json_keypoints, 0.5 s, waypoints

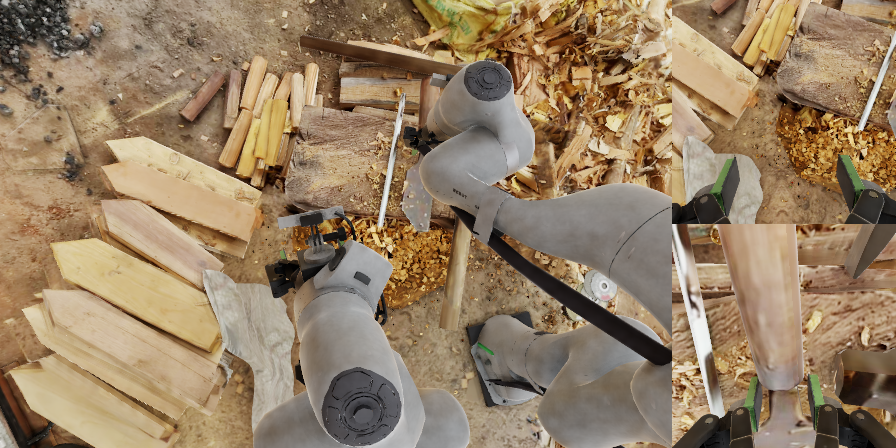R 507 -62 155, -3 -5 -100, -39 -92 6, 44. L 343 251 378, 44 0 -90, 1 -100 1, 88. Camera 328 275 1031, 7 -11 -99, -23 -97 9
{"right": {"points": [510.0, -55.8, 275.1, 519.2, -32.1, 153.5, 494.4, -91.1, 157.0]}, "left": {"points": [290.4, 251.0, 485.3, 343.6, 196.7, 378.0, 342.8, 304.3, 377.1]}}

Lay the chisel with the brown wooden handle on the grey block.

{"right": {"points": [511.0, -55.8, 262.4, 524.1, -24.5, 140.6, 493.2, -97.8, 144.5]}}
